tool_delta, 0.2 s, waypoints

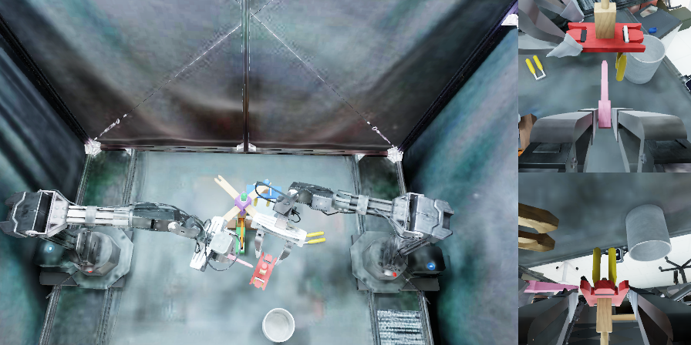R 60 997 213, -27 73 -62, 92 0 -39, 43. L -46 1014 219, 65 70 -28, -39 0 -92, 11. Camera 1228, 3 90 43, 100 -3 0

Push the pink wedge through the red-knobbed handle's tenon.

R500500500500500500457 L505500504500500500489
